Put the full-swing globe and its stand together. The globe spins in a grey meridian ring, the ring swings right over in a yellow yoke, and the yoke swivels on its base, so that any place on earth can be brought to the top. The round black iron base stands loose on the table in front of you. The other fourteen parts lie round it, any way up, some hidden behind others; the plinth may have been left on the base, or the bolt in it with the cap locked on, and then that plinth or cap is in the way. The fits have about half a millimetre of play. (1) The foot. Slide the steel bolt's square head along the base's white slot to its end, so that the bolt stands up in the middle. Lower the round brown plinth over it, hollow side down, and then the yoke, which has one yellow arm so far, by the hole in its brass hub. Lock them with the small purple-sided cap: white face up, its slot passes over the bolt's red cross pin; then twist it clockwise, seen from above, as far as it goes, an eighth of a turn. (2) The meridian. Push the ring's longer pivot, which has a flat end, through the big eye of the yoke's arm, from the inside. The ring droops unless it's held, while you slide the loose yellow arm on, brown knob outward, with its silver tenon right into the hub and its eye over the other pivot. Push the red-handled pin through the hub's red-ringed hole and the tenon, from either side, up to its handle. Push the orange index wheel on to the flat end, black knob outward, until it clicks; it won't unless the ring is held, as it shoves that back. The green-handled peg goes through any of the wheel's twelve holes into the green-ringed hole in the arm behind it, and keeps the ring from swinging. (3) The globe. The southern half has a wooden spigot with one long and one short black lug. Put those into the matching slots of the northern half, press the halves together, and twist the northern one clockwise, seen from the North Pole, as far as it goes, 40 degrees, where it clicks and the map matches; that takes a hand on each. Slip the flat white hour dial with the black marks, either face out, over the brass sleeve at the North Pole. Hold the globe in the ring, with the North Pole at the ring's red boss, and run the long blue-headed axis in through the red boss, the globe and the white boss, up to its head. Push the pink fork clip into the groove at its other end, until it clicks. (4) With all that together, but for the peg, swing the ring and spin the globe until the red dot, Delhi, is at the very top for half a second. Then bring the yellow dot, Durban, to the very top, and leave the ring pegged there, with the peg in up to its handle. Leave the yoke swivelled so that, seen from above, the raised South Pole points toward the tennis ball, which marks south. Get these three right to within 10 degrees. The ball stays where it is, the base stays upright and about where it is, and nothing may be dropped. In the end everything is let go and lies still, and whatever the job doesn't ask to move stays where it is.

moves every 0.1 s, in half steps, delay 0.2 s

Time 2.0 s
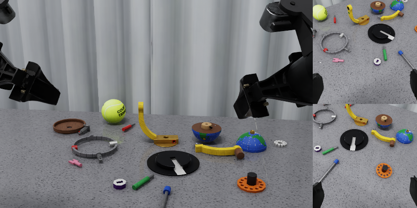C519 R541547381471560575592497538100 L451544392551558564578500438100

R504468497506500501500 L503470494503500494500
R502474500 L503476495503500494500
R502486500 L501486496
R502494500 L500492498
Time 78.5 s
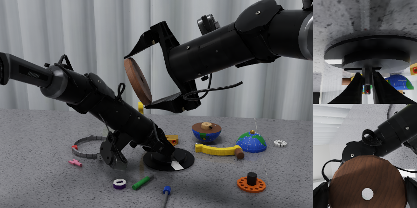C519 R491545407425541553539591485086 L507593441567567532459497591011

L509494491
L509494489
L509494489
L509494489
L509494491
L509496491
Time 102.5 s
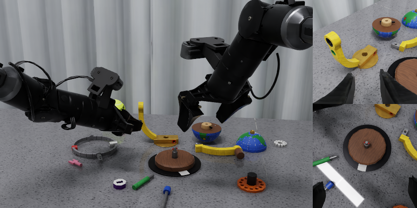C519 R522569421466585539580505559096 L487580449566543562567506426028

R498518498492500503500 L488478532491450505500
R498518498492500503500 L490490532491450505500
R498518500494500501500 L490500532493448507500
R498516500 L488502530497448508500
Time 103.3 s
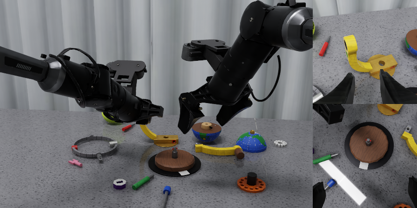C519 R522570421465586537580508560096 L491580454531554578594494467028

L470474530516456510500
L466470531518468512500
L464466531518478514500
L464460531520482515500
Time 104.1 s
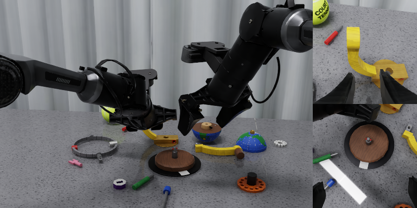C519 R522571421465586536580508559096 L494586459512556582599490493028

L462448519521488517500
L462446517521490517500
L462444517521490517500
L462444517521490517500
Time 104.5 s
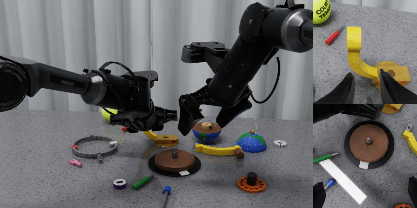C519 R522571421465586536580508559096 L494587460510556582599490495028

L466448515518492516500
L473456512516494514500
L481468509512496511500
L487482506507496507500
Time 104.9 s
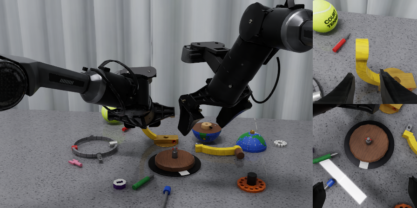C519 R522571421465586536580508559096 L491583461506552585600494497028

L494494503
hold
hold
hold
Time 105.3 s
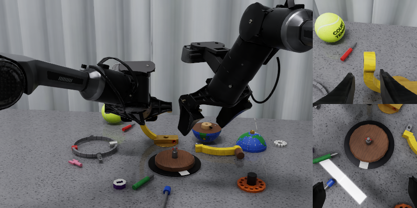C519 R522571421465586536580508559096 L489580462503549587600497499028

hold
L501508508500502502500
L502514516
L502514516
L502518518
L503518520
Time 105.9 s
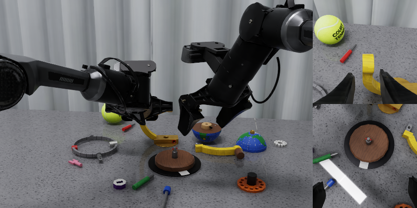C519 R522571421465586536580508559096 L490580463503548588600498498028

L502516518
L500514518
L501514520
L501514520
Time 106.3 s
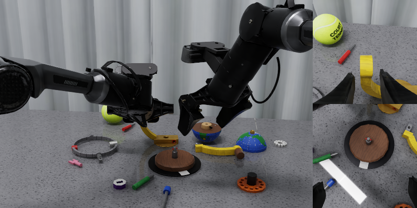C519 R522571421465586536580508559096 L490582465502548587600498498028

L501514520
L500512514
L499508508
L501506506
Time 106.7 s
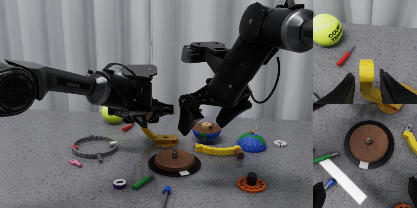C519 R522571421465586536580508559096 L490583467502548587600498499028

L501506506
L501506504
L501506504498504502493
L501506504498502502493
L500506502
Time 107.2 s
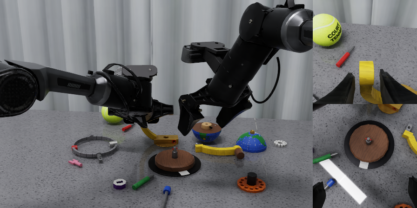C519 R522571421465586536580508559096 L490583468503548587600498498027

hold
hold
hold
L500500500500500498487
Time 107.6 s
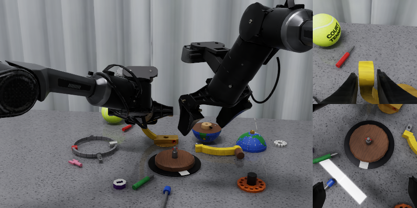C519 R522571421465586536580508559096 L490584468503549587600499497022

L500500500500500498487
L500500500500500498495
hold
hold
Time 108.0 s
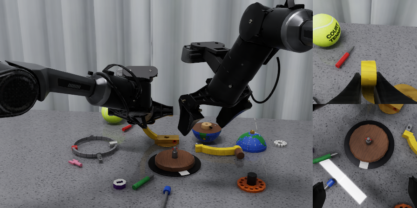C519 R522571421465586536580508559096 L490584468503549587600499497012

hold
L500500498498500500488
L500500498500500500488
L500500498500500500488
hold
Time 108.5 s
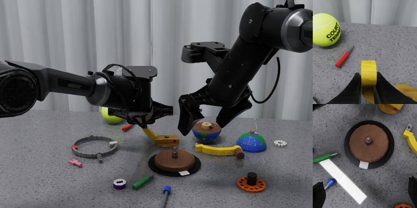C519 R522571421465586536580508559096 L490584468503549587600498497012

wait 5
R495522511502500512500 L498486500
R493546521503500522500 L498474500
R500558532506504527500 L500464498
R509560539508510527500 L502454498502502500490
R517556538507514523500 L503440494502506498490
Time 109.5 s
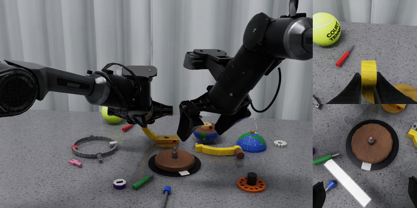C519 R522576421459584536579513560096 L490584468503550587600499497012

R523550533507516519500 L507428489504510497490
R515532524504512512500 L518424467505524495490
R506516515503506508500 L527428450507534493490
R499506508 L532446437507542493490
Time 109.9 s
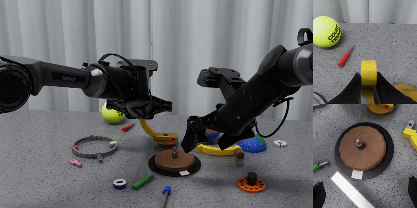C519 R524585426452577542581520555096 L490580466505552585600501493012

R499504504 L536462437505542493490
R501506504 L532472457505530493490
R501506504 L531476461505526493490
R500506502 L531478461503526494490
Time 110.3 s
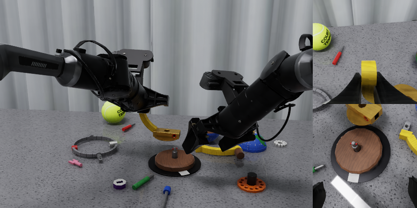C519 R524585427451575544581520555096 L491573457521551583597500475012

R500504502 L531480459503526494490
L528480472503520494490
L527484476503516492490
L527488476501514492490
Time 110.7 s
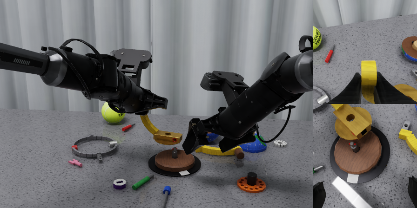C519 R525586427451575544581522554096 L492572451530550581594500465012

L527490476501514492490
L526490482501512492490
L526494486501510490490
L525498489501508490490
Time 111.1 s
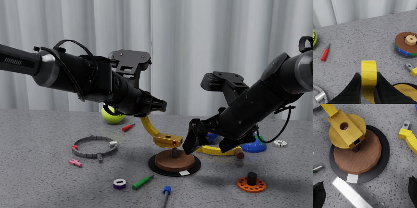C519 R525586427451575544581522554096 L492572448534550580592501460012

L523502491499506490490
L523502491499506490490
L521498493499504492490
L519498493497504492490
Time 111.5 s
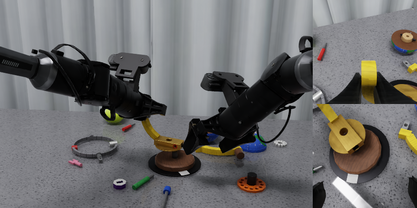C519 R525586427451575544581522554096 L493573447536549579591501458012

L518496496497504492490
L518496496497504494490
L518498496497502492490
L516498496497502492490
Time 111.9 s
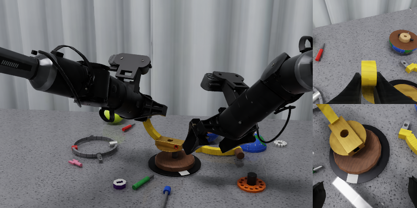C519 R525586427451575544581522554096 L493573447538549579590501457012

L514496498497502494490
L512496498
L508496501
L506496501
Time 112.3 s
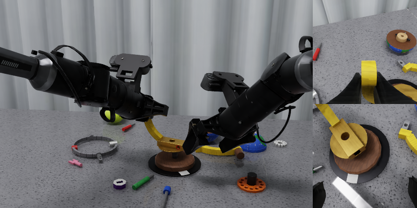C519 R525586427451575544581522554096 L494574446539549578590499456012

L504498501
hold
hold
hold
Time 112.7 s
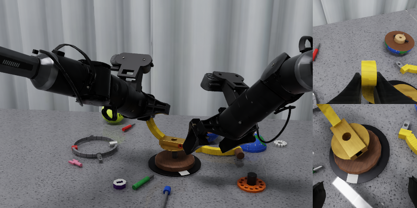C519 R525586427451575544581522554096 L495573446539549578590498456012

hold
L500502498500500498490
L501506496
L500506498
L498508498
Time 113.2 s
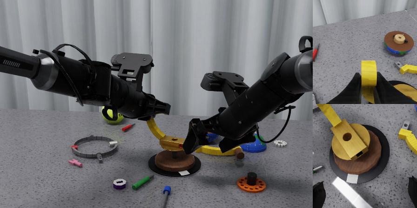C519 R525586427451575544581522554096 L496573446540549578590497456012

L496510499
L496510499
L494510499
L494510499
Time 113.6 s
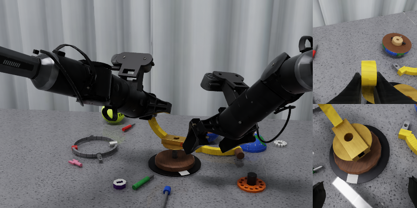C519 R525586427451575544581522554096 L496573446541548578589496456012

L496508499
L496504499
hold
hold
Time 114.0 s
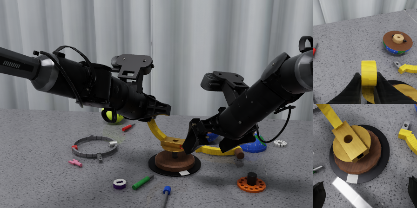C519 R525586427451575544581522554096 L496574446540549578590497456012

hold
hold
L498502500
L498504502
L500506500
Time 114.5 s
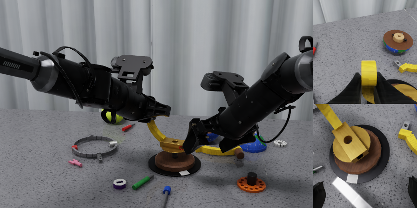C519 R525586427451575544581522554096 L496574446540549578590497456012

L500506502
L500510502
L500510500
L500512500
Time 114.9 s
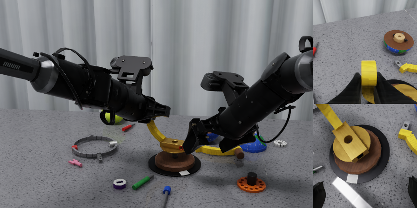C519 R525586427451575544581522554096 L496574446540548578590497456012

L498512500
L498510502
L498508502
L498504502
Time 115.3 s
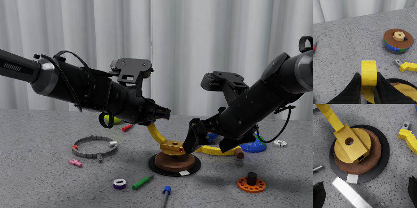C519 R525586427451575544581522554096 L496576445541548578589496455012

L496504503
L496504503
L496504503
L496504503
L498504502
hold
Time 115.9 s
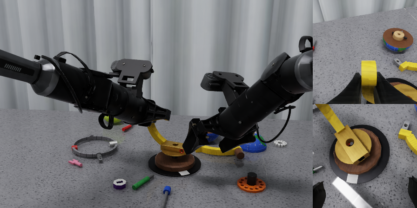C519 R525586427451575544581522554096 L496576445541548577589496455012

hold
hold
hold
L498502500
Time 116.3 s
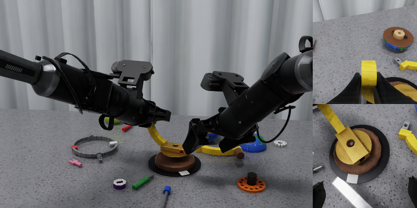C519 R525586427451575544581522554096 L496577445541549577589497455012

L498506500
L498510502
L498512502
L498514502
L498516502
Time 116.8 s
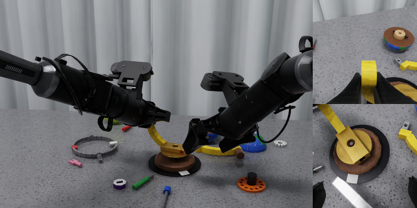C519 R525586427451575544581522554096 L496577446541548578589496455012

L498516500
L498514500
L498510500
L498506500
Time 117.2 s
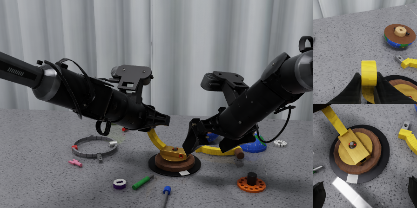C519 R525586427451575544581522554096 L496579446541548577589496455012

hold
hold
hold
L500502502
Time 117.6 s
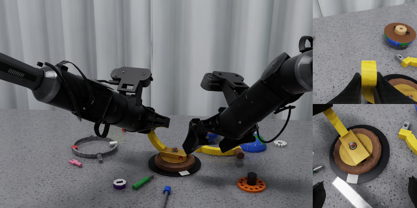C519 R525586427451575544581522554096 L496580446541548577589496455012

L503504504502500500490
L502502502502502500514
L502502502500500500512
L500504502500500502509
L495504505
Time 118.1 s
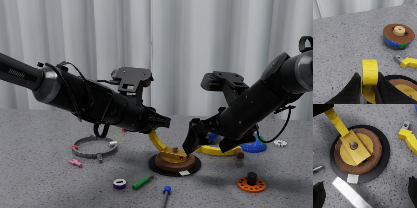C519 R525586427451575544581522554096 L496580446543548577588496454019

L495502505
L495502505
L486494490
L480484472
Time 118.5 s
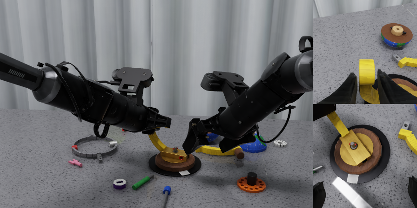C519 R525586427451575544581522554096 L497580445543548576588495453023

L477480463
L476478459
L476482461
L479484463
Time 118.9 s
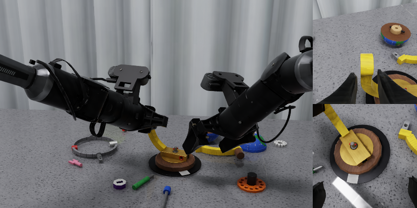C519 R525586427451575544581522554096 L495577442543547577588497453023

L479486463
L479486465
L469480482496490503500
L460472500494482503500
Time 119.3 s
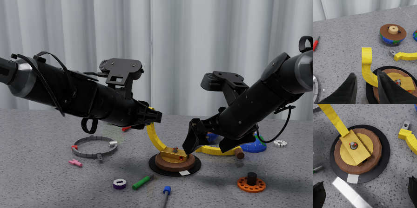C519 R525586427451575544581522554096 L491573436542547578589496454023

L447472523490472503500
L443468538486468504500
L462478531490478501500
L467492525482484502500
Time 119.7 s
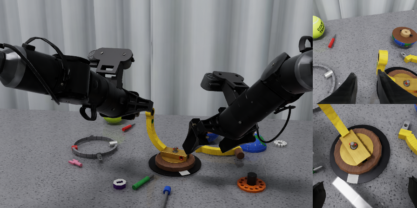C519 R525586427451575544581522554096 L484568437532549581594496465023

L475500522476486501500
R472508488499498494460 L484502512470492502500
R446514477498496488460 L493502505468496500500
R451514479500498488460 L504504501478502499500
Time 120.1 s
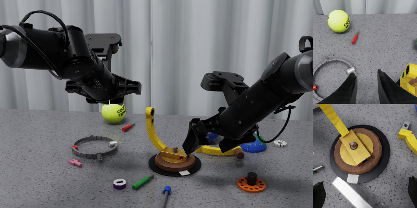C519 R524586427451575544581522554089 L476564441518559579598494481023

R446510477504496487478 L518502496477510495500
R442508476508496487491 L527498490475516491500
R451504483511498488500 L529496494481516493500
R442498478513496490500 L539490489482522488500
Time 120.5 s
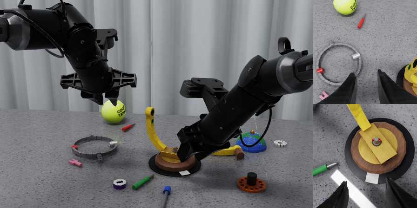C519 R515589423454579540580518557041 L474564439516573567599491486023

R438492476517494490500 L546484484480526485500
R454488486517496494500 L545486490486524484500
R447484483518494496500 L547480488490524483500
R443482484520494497500 L549478487491524481500
